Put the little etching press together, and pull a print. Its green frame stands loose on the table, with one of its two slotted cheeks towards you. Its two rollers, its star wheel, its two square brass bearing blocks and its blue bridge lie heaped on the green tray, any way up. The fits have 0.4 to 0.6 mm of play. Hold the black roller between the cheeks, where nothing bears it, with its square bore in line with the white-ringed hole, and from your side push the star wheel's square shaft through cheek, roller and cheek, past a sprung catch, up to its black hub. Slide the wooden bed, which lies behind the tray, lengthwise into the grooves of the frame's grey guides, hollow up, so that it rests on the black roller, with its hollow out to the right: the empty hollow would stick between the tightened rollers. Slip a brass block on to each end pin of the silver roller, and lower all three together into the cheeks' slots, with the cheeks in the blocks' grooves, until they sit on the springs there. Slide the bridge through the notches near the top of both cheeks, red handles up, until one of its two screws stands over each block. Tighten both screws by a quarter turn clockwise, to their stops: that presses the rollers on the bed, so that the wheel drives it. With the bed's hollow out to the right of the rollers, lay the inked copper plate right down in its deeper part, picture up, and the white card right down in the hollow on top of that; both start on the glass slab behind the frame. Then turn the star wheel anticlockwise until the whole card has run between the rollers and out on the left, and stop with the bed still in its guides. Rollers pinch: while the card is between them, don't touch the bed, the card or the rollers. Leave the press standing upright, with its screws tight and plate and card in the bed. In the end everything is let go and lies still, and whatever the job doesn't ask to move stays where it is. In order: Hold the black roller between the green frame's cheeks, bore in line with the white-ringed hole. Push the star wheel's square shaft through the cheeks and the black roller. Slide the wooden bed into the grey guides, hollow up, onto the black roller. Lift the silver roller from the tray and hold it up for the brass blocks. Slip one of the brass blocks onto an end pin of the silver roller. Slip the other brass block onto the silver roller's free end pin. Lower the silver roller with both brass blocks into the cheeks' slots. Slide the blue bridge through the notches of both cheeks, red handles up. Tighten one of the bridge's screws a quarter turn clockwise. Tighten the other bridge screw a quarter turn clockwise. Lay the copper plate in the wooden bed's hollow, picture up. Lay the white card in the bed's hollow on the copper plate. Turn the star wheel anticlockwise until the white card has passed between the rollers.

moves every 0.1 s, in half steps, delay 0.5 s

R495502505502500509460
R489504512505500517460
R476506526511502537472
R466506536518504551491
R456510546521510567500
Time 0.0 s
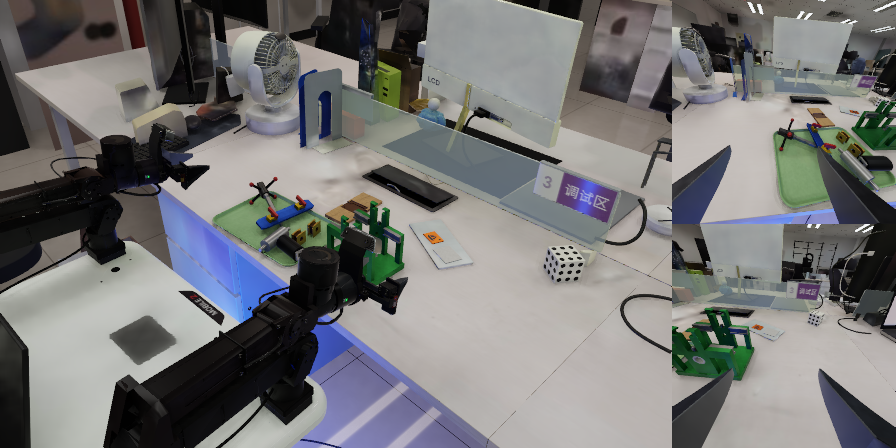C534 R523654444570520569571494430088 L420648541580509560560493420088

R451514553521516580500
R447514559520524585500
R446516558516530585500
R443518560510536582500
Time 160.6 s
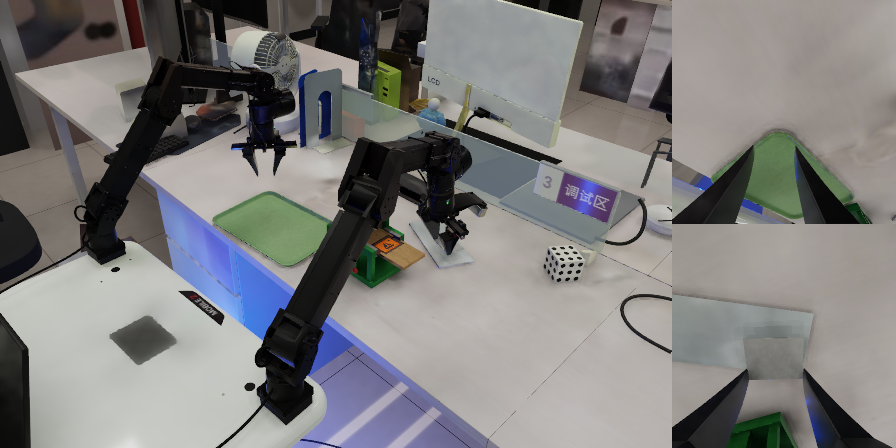C534 R561678497515599507537501407055 L455675574500600499600500509041

hold
R496492497498494500490
R493484493498486500490
R485466483494466501490
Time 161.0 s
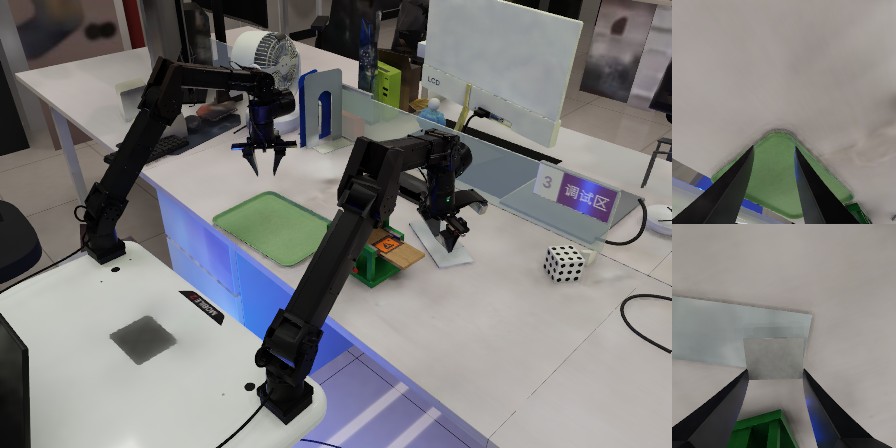C534 R561677497515599507537501407055 L455675574500600499600500509041

R478452477489450502490
R468442467487430504490
R460438464487416504490
R457442459489408506490
R455452458489406506490
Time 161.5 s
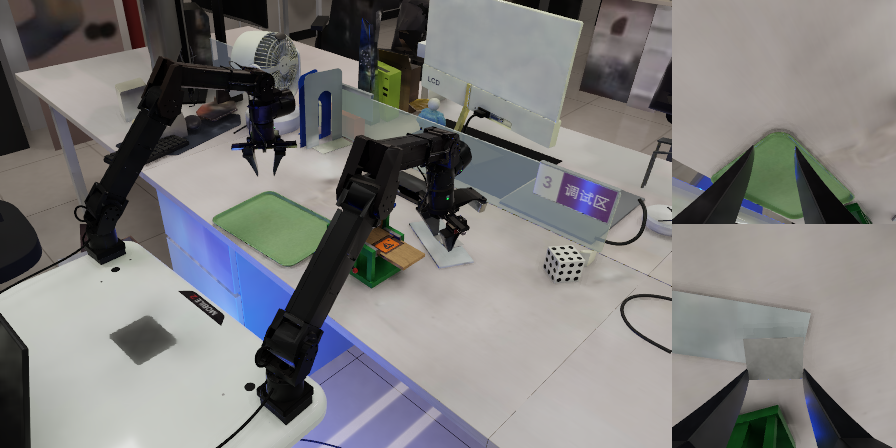C534 R560674496515599507544499410055 L455675574500600499600500509041

R454464456488404508490
R456470456490402508490
R453480458492400509490
R453488458494398509490
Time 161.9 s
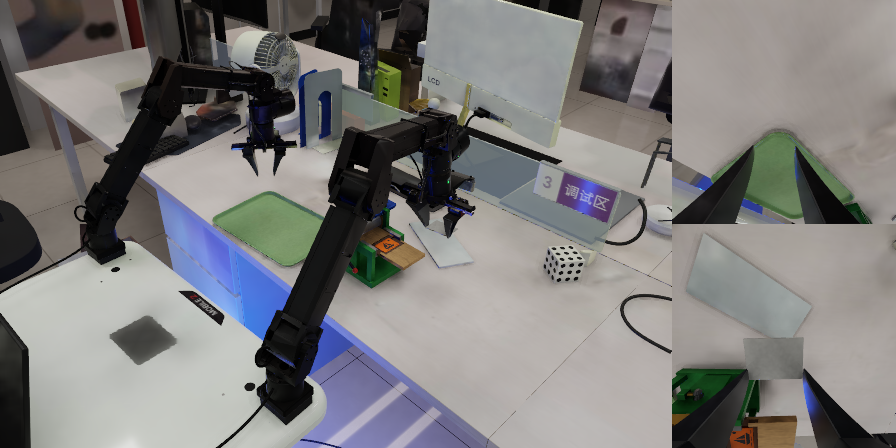C534 R553662490511599506580495440055 L455675574500600499600500509041

R455498460498402510490
R458506465500408510490
R465512473502424511490
R473516480502438509490
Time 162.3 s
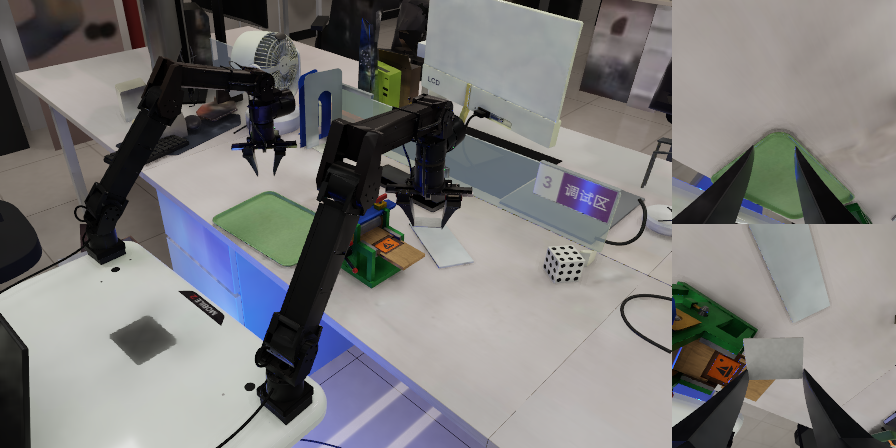C534 R546655481505600504600496495055 L455675574500600499600500509041

R482514490503458507490
R489512496503472505490
R492508500503484505490
R495504503503492505490
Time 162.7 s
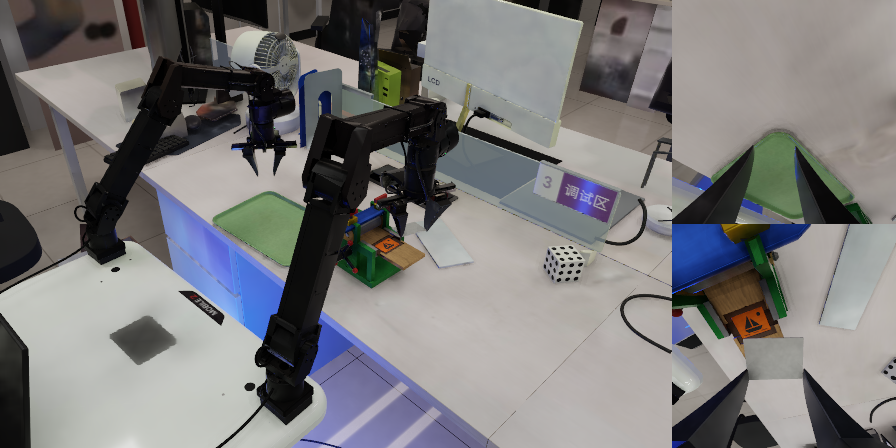C534 R538654473497600502587501549055 L455675574500600499600500509041

R495502503
R495502503
R495502503
R495504503
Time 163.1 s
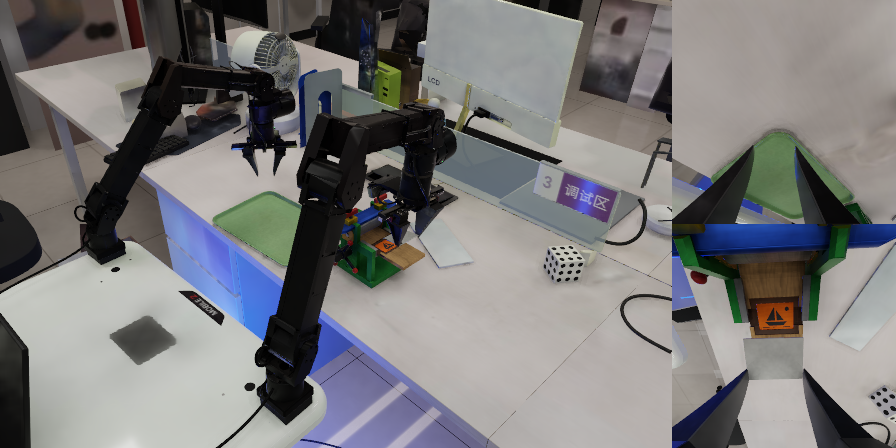C534 R536656470495600502576503565055 L455675574500600499600500509041

R497504504
hold
hold
hold
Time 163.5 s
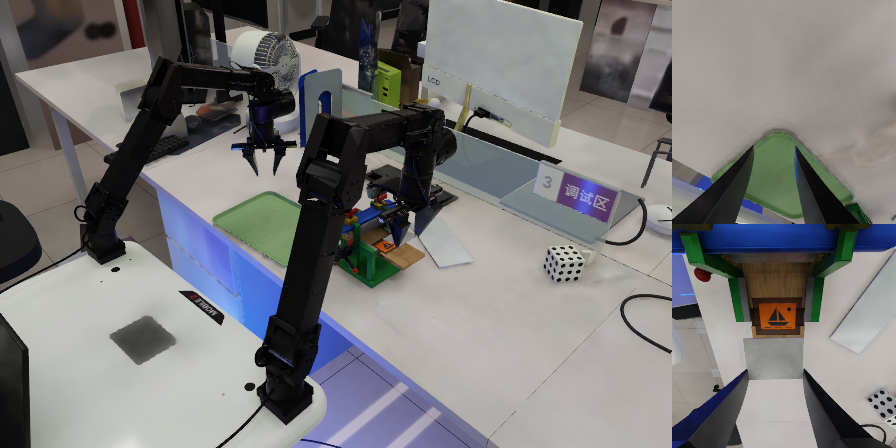C534 R536656471494600502575503566055 L455675574500600499600500509041

hold
R495506507
R489510514
R479518524
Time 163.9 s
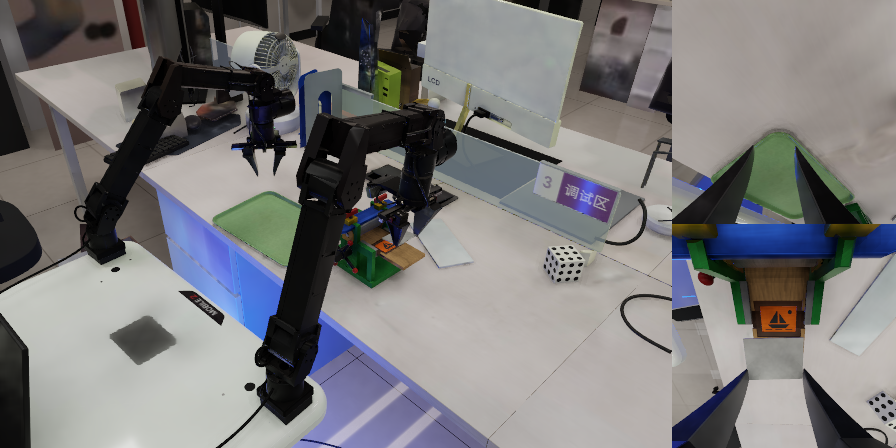C534 R536656471493600503575503566055 L455675574500600499600500509041

R472526529
R479526522
R489522512
R499512504
R500504502
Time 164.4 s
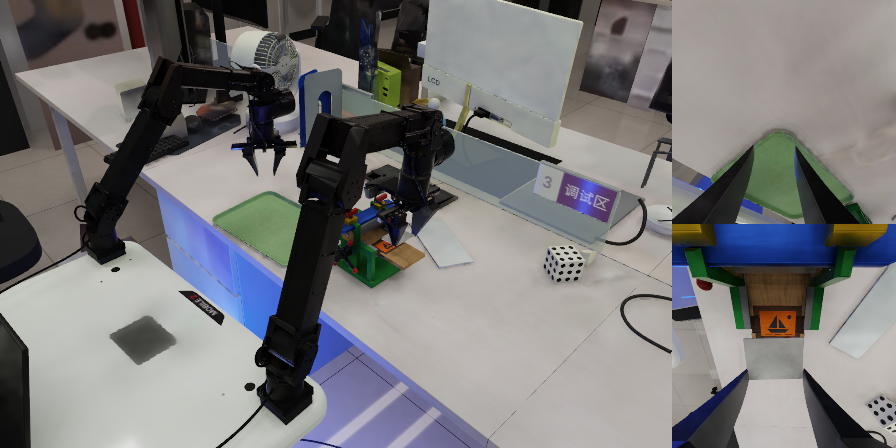C534 R534658473493600503574503567055 L455675574500600499600500509041

hold
hold
hold
R500504500498504498490
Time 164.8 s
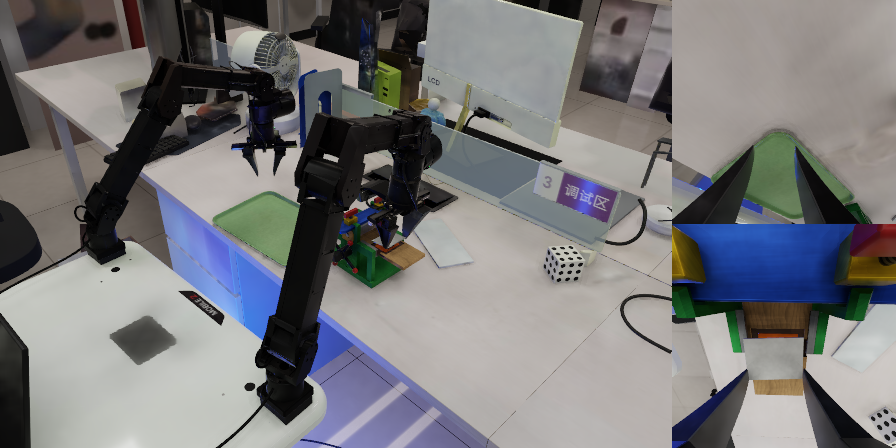C534 R531662476493600503574503567055 L455675574500600499600500509041

R500508500
R500512498
R502514498498504498490
R502514498
R502512500
R502508498
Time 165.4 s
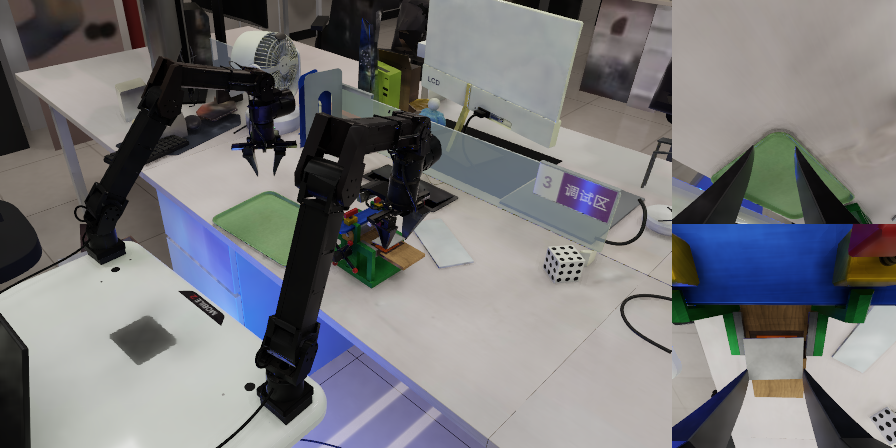C534 R531662476493600503575503566055 L455675574500600499600500509041

R502506500
R504506501
R505506503501500496490
R509504506
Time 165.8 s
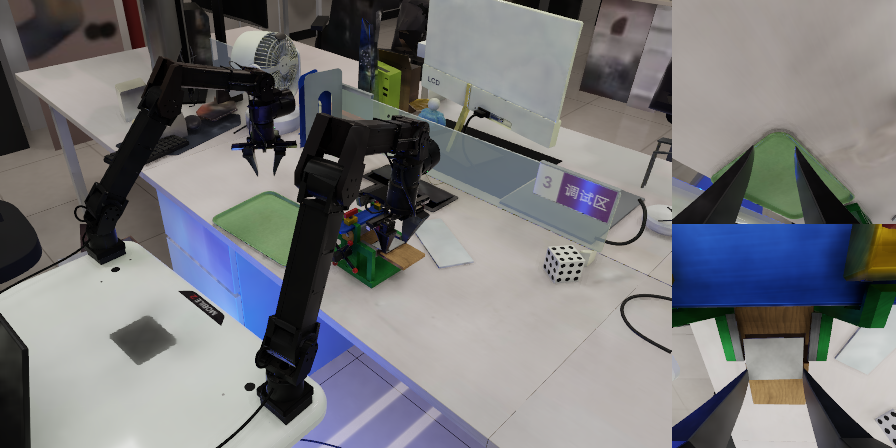C534 R531664476494600503576503565055 L455675574500600499600500509041

R513504509503500495490
R513504509503500495490
R511504508
R511502508
R511502506
R507504507
R504502511
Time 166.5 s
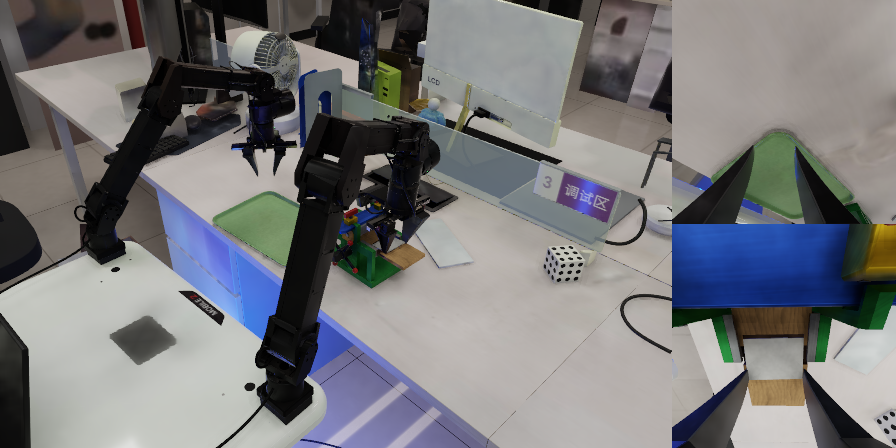C534 R531664477494600503576502565055 L455675574500600499600500509041

R497502514504500499490
R493502515
R493502517504500503490
R491502516
R493502513
R496502511
R496502511
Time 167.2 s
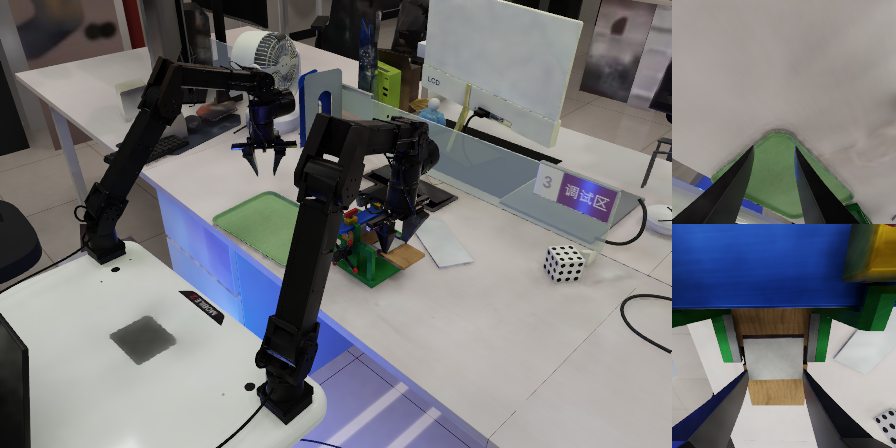C534 R531664477495600503576502565055 L455675574500600499600500509041

R494502511
R496504511507500504490
R496504509509500504490
R498504508511500504490
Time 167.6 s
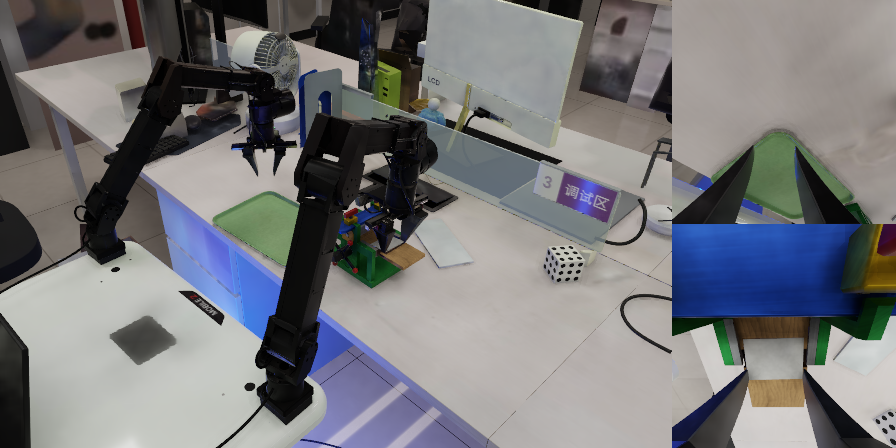C534 R530665477495600503576502565055 L455675574500600499600500509041

R499504506511500504490
R499504506509500504490
R498502508505500503490
R498502508
R499502506
R499502506
R499502506
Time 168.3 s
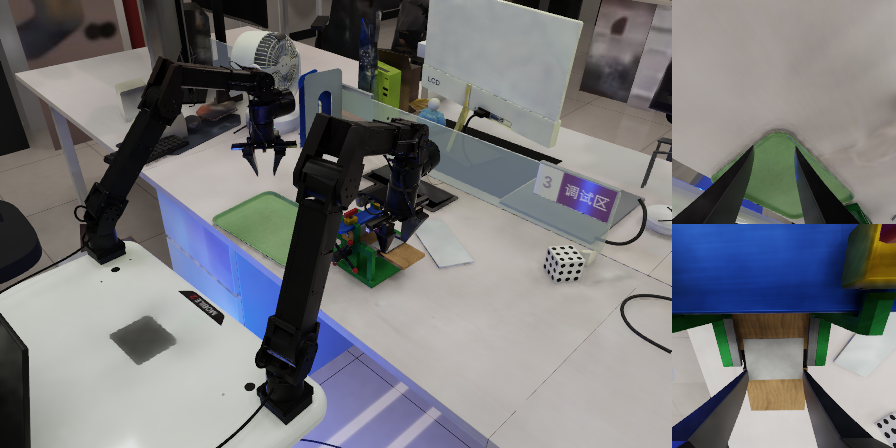C534 R531665477493599507576501565055 L455675574500600499600500509041

R499500506
R499500506
R499502506
R499500506
R499500506
R499500506
R499500506
R499500506504500501514 L504500491506504499460
R499500506504500501507 L508500481511510498460
R499500506504500501505 L518496459525526497474
R500502490 L532494441538538493494
R500488490 L544492423551548488500
R500472490 L549492418558552485500
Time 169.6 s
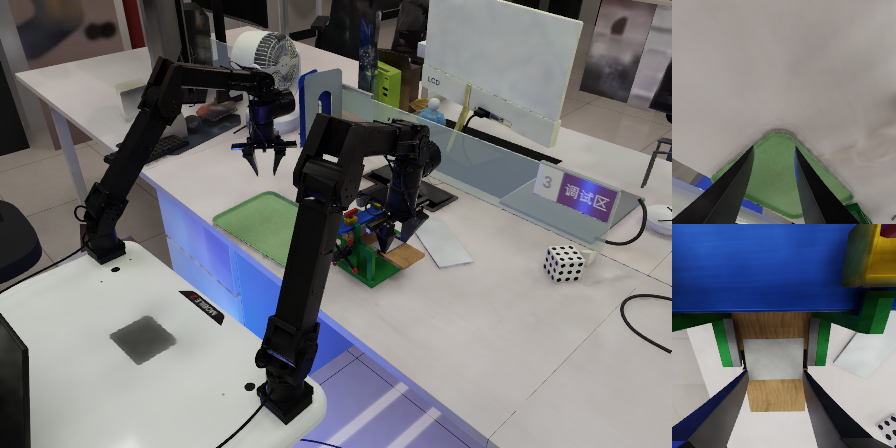C534 R530665477492599507576501565056 L455675573500600500600500509027

R498448489494506499500 L553490417561550482500
R496430487494514499500 L555488417561548480500
R485428491492540498486 L556486413560544475500
R476430495490562498486 L557484409560542473500
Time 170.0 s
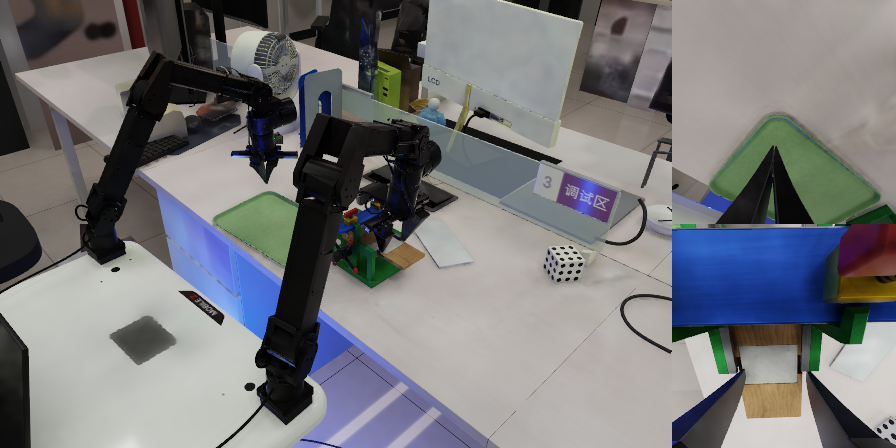C534 R530665479492599511576499565062 L458676560504598518599499486000

R467430502493584496492 L558482405559536471500
R467434504493598495500 L556482401555532468500
R466448506497608495500 L557480397552526463500
R468462508501612494500 L556482393551522461500
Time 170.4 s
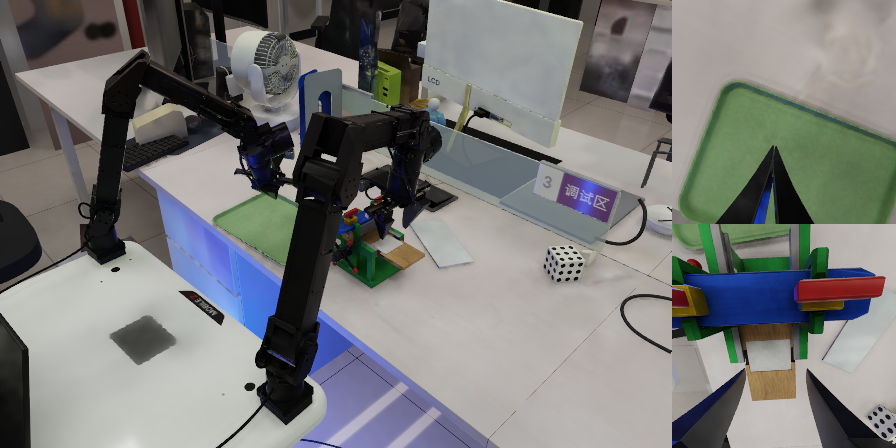C534 R529654481493599511584500553052 L467676539528583549587500450000

R470482508505612495500 L555482389545518460500
R471494511509608496500 L554478384539514459500
R480508510511594496500 L549478385531508459500
R488512508511580494500 L546478391524504460500
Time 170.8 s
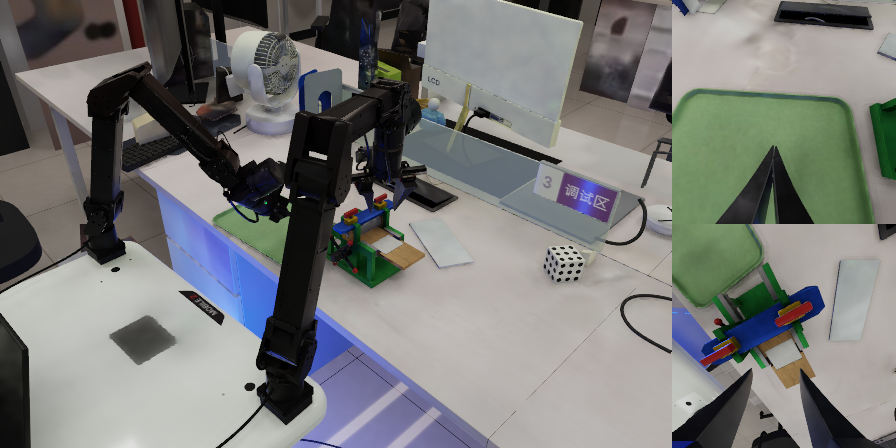C534 R522645485500599511600499508048 L475675521551560562575504434000

R497510504509558494500 L542480414515502466500
R504504501507540493500 L536484434509500473500
R509498494504524493500 L528488473505498485500
R512492492502512492500 L522494502502498492500
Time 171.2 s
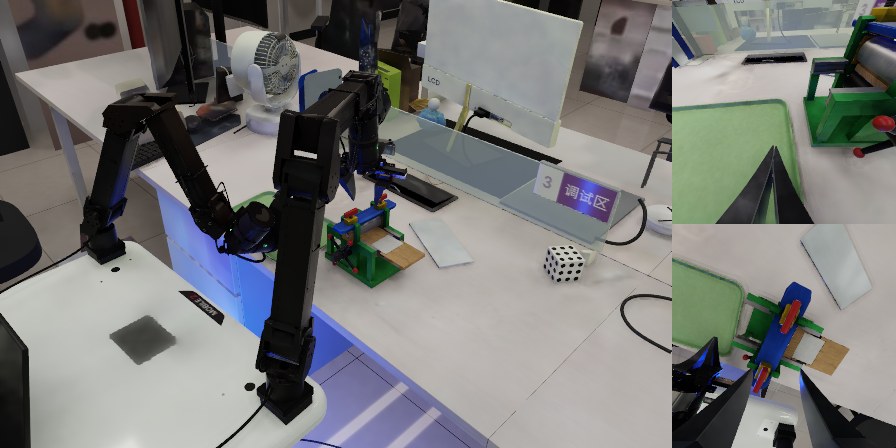C534 R514646490507599513585501448048 L485675497570530565567506426000

R512488490500506492500 L512496511
R512488490500504492500 L507498507
R513488488498504491500
R513488488497502493500 L501498496
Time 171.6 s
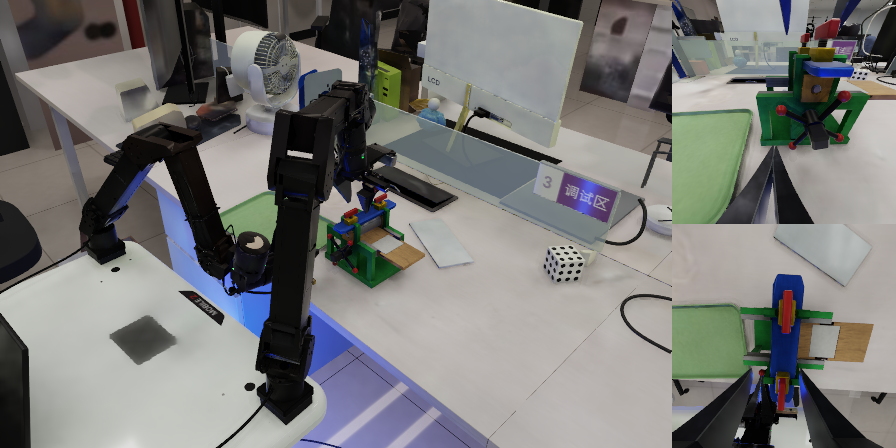C534 R512649492511598515568503427048 L492673484575513565565501424000

R508492489 L501498496
R505494493 L501498496
R505496497
hold
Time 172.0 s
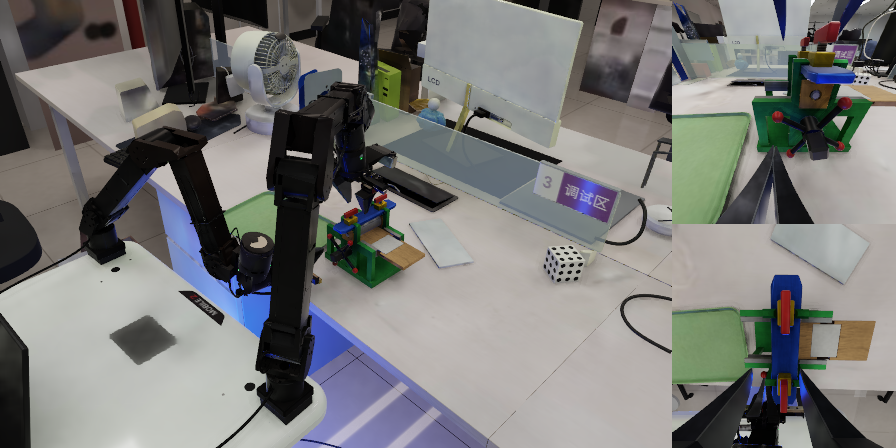C534 R512649491512598515567503426048 L494673486574512566567501426000

hold
hold
hold
R502514500 L511504506
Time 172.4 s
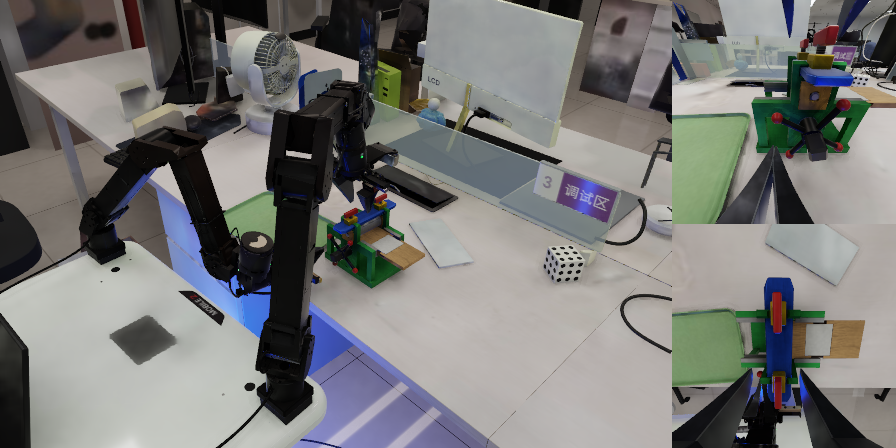C534 R513648490514598514567501425048 L494673486574512566567500425000

R505528503 L522508513
R507540505 L529508520
R508542510 L529504528
R506534509 L522502521
R505522507 L516500513
R501512504 L507498505
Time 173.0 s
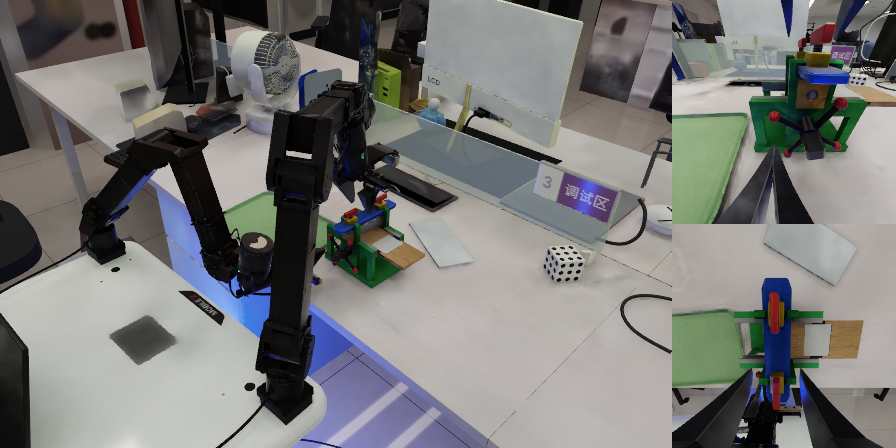C534 R513650490514598513566501425048 L495674486575512565566500425000

R499508504 L504498503
R500506502
R500506502 L502498502
R500506502500500500460 L502498502
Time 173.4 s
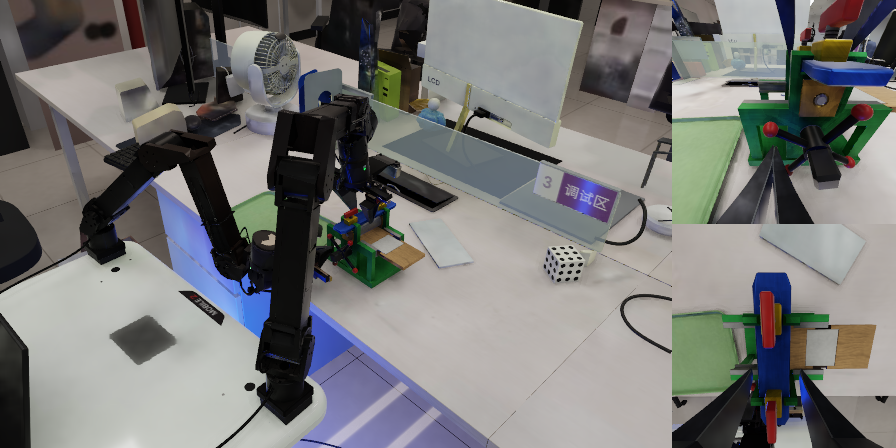C534 R515655491514598514566501425048 L499675490574512566566500425000

R500506502500500500460 L502498502
R500504500500500498466
R500504498500500498467
R500502500500500500467
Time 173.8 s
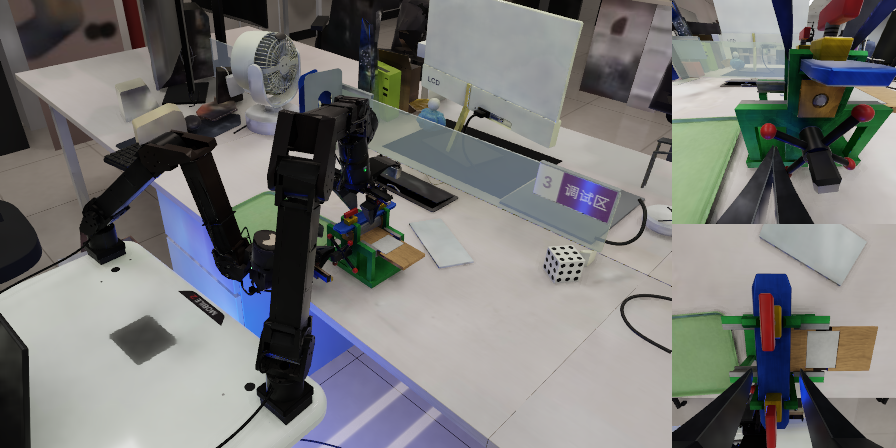C534 R515655491515598514566501425048 L500675489575512565566500425000

R500504500
R500506498
R500512500
R500520500
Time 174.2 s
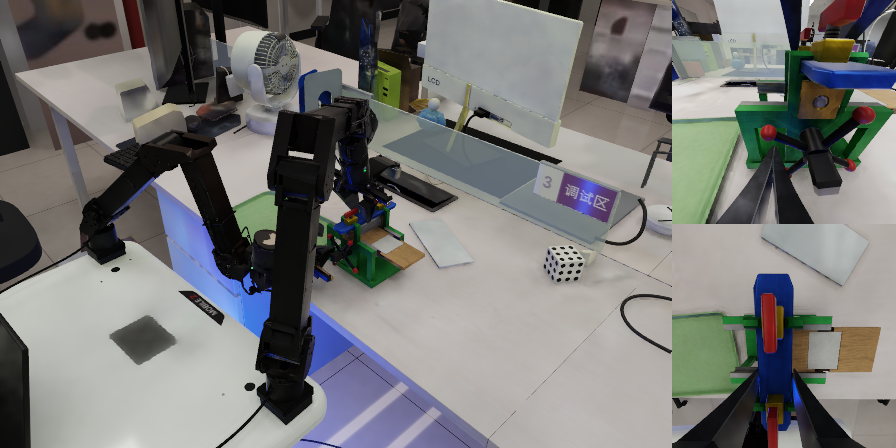C534 R515655491515598515567502425034 L500675490575512566566500425000

R500518500
R500516500
R500516500
R500516500
R502516500
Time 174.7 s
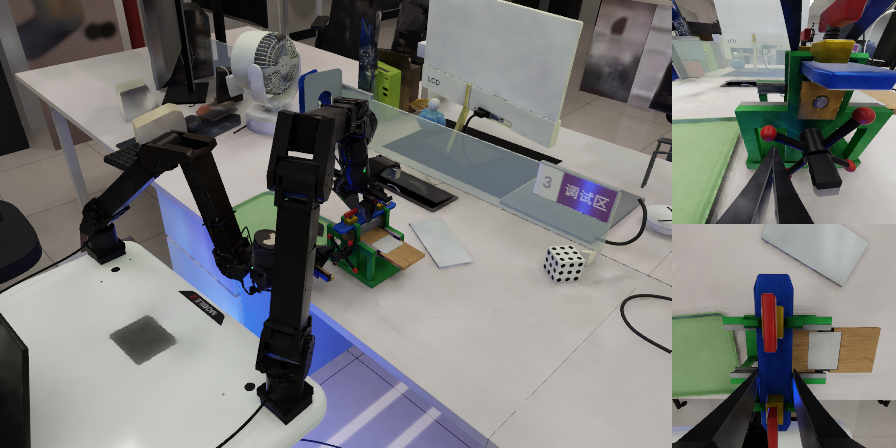C534 R515656491515598516567502425034 L500675490575512566566500425000

R500516500
R500516500
R500516500
R500516500
R500516500
R500516500
R500516500
R500516500
R500516500 L503508496
R500516500 L505518493
R500516500 L510524490
R500516500 L513524484
R500516500 L516518481
R500516500 L520516473
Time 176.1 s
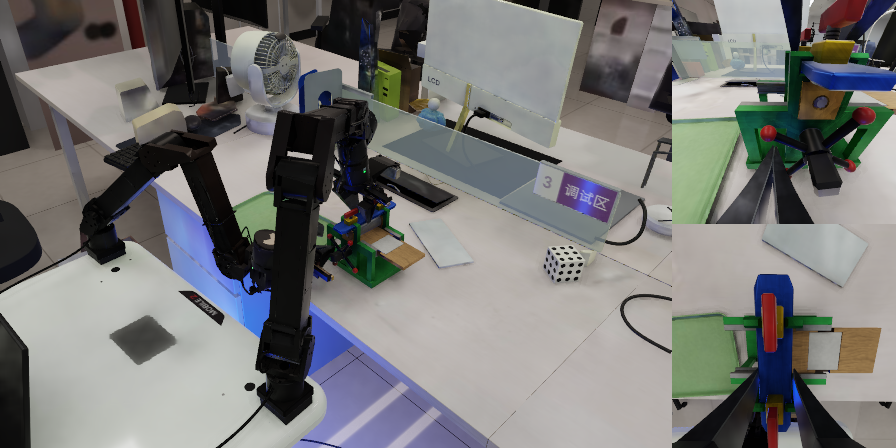C534 R515656491515597516567502425034 L500675490575512566566500425000

R500516500 L523514468
R500516500 L525512466
R500516500 L525506464
R500516502 L528502463500506502500
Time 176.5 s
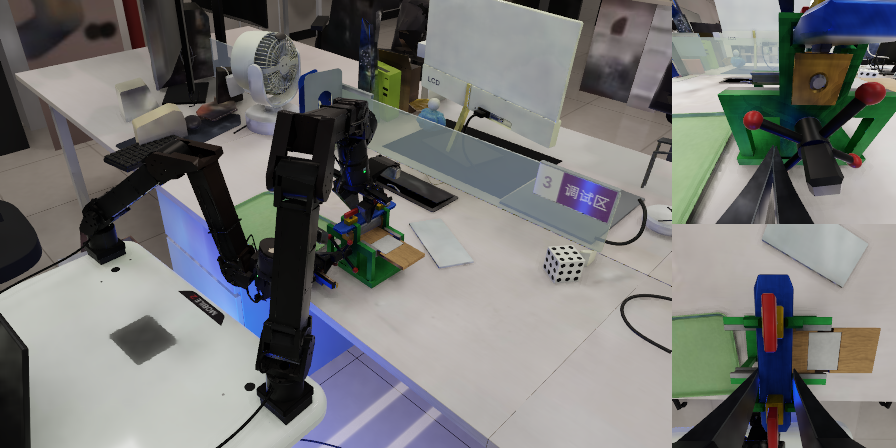C534 R515656491515597516567502426034 L502679489573511568568500427000

R500516500 L533492458498510502500
R500516500 L531484457498512500500
R498516500 L528474461496512497500
R498516502 L527468465496510497500
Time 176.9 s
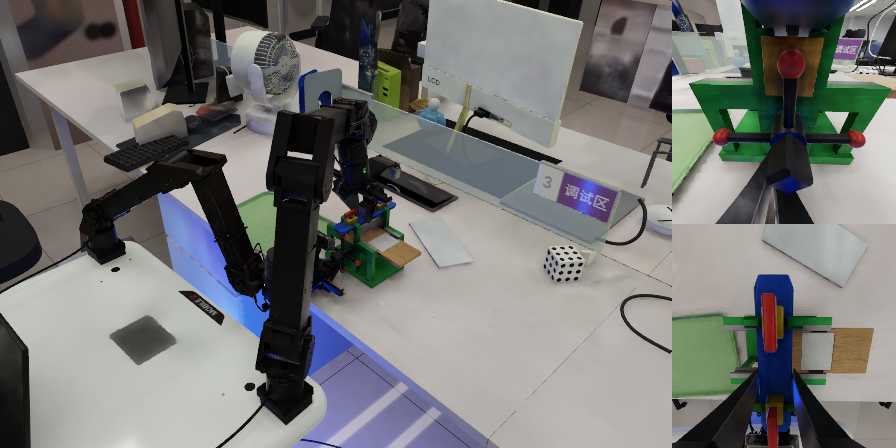C534 R515656491515597516567502426034 L505681486570511570570501429000

R500516500 L525462468496508497500
R500516500 L520456473495508495500
R500516500 L510450480495506493500
R498516500 L504444482495504493500
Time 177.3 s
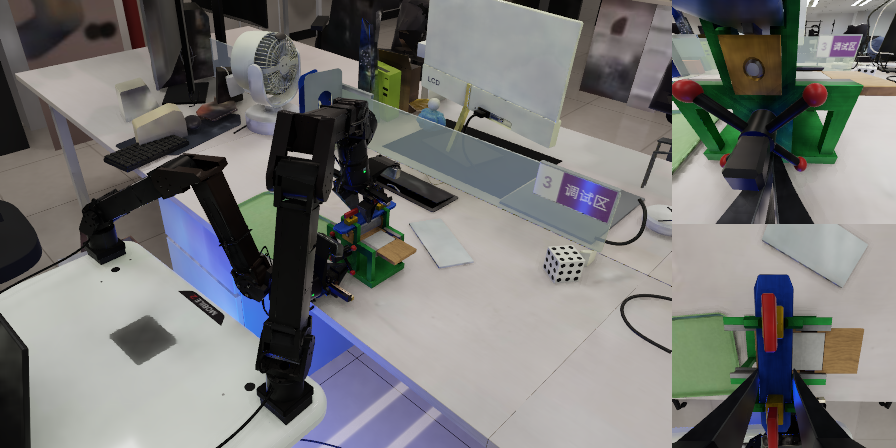C534 R515656491515597516567502426034 L509680481571512570570503429000

R498516500 L498444489495502493500
R500516500 L493446495495502493500
R500516500 L489450506495500493500
R498516500 L487452514497498493500
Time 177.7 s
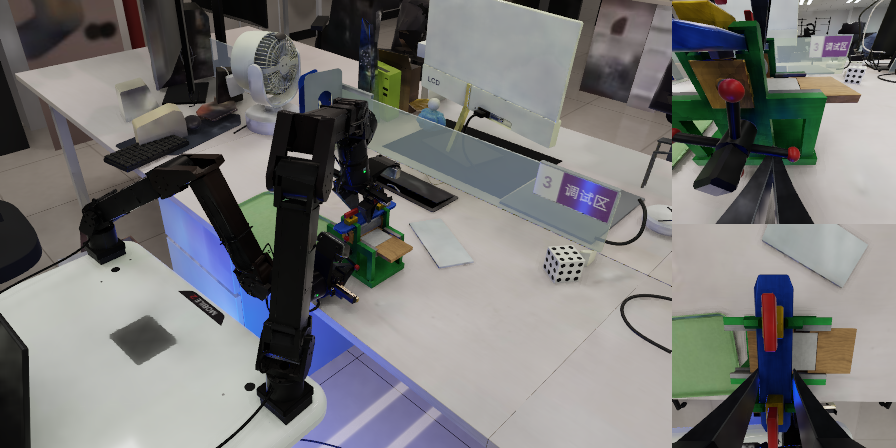C534 R515656491515597516567502426034 L511676478573513567568504426000

R498516500 L486456520497498495500
R500516500 L482460527497496495500
R500516500 L479466533497494493500
R500516500 L476472536497494493500
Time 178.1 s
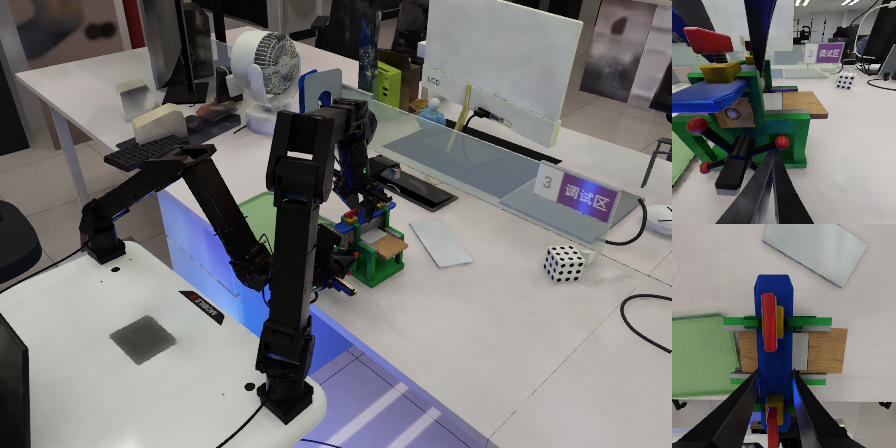C534 R515656491515597516567502426034 L510670476575513565566503425000

R498516500 L476480540499494494500
R498516500 L476486540499494496500
R498516500 L476496540501492496500
R500516500 L473502542500490498500
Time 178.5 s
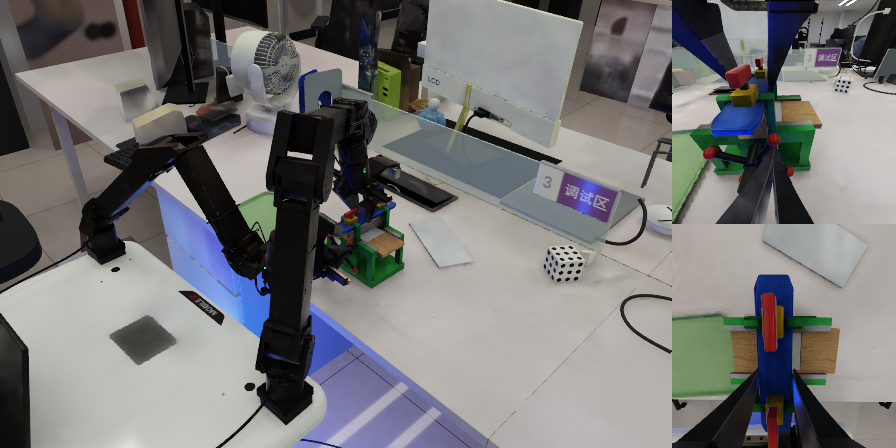C534 R515655491515597516567502426034 L507665478576514564564503423000

R500516500 L473510544500490498500
R498516500 L475518542502490500500
R498516500 L480526539502490500500
R500516500 L482532537504490503500
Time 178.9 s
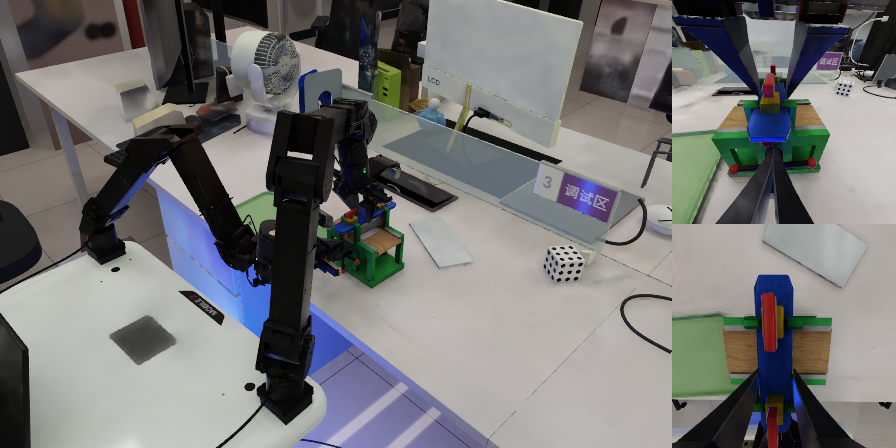C534 R515655491515597517567502426034 L504664481577513562563500422000

R500516500 L487540534503490505500
R498516500 L494544531503492507500
R498516500 L498546522503494505500
R498516500 L502544513503496505500
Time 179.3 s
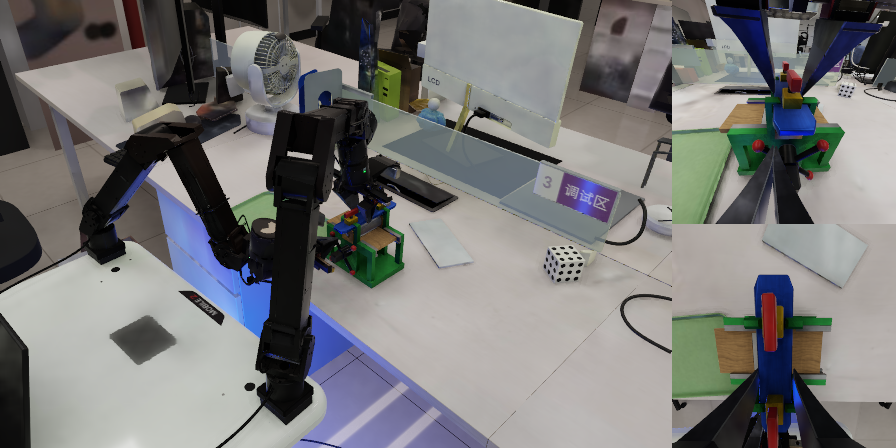C534 R515655491515597517567502426034 L501666485577511562563498422000

R498516500 L506542499
R498516500 L509540494
R498516500 L513532486
R498516500 L514526482
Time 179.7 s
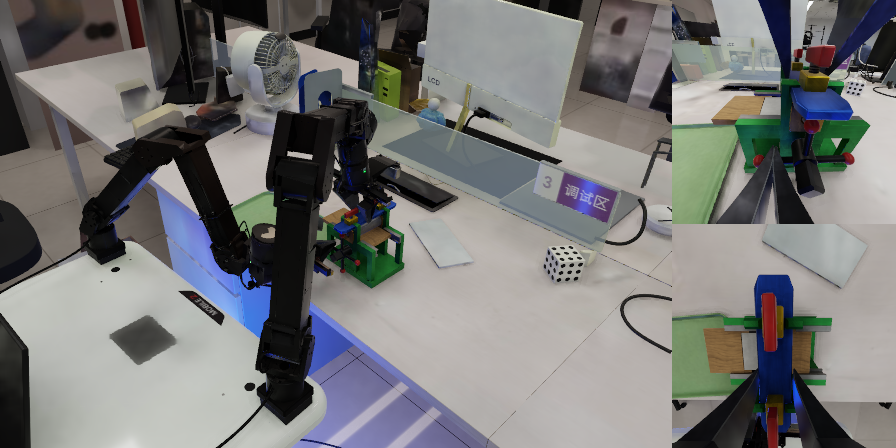C534 R515655491516597517567502426034 L500671489575511565566498425000

R498516498 L509514485
R498516498 L506508489
R498516500 L504506491
R498516500 L504506491
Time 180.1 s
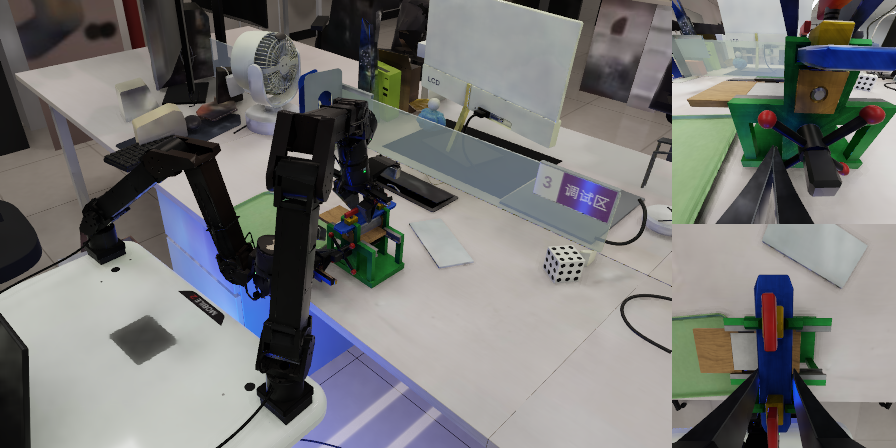C534 R515655491516597517567502426034 L501678489573511568568500427000

R498518500 L504506491
R498518498 L504506491
R498516498 L504504491
R498516500 L501504494
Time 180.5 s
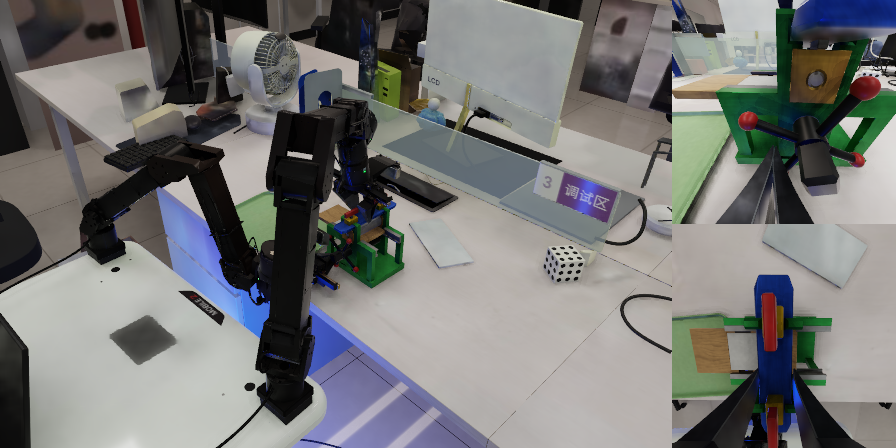C534 R515655491516597517567502426034 L502679489572511568569501428000

R498516500 L501504494
R498516498 L501502494
R498516498 L501502496
R498516500
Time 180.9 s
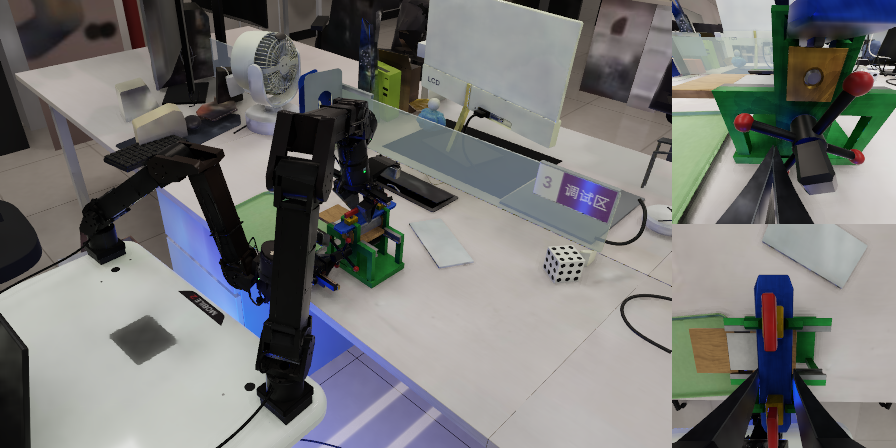C534 R515656491516597517567502426034 L502679488573512568568501427000

R498516500
R498516500
R498516498 L499498504
R498516498 L499498504
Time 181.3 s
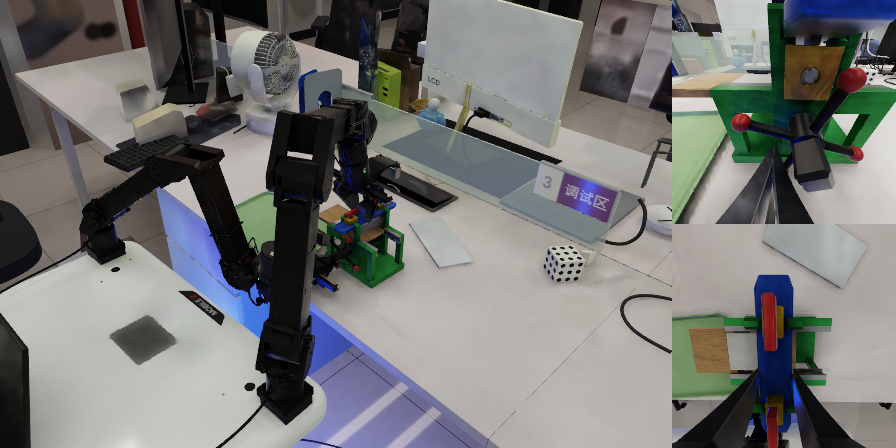C534 R515656491516597517567502426034 L502680488573512567567501426000

R498518500 L499498504
R498516500 L499498504
R498516500
R498516500
